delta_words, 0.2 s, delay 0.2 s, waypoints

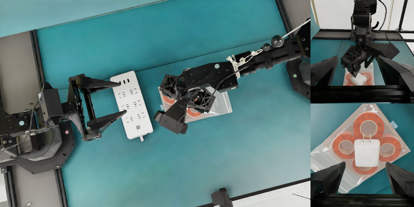R 80 884 190, 1 100 0, -90 1 44, 61. L -94 686 149, 96 4 27, 27 -1 -96, 61. Camera 980, -1 98 20, 100 1 0

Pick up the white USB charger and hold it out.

R left 5 down 33 near 3 tipaway 0
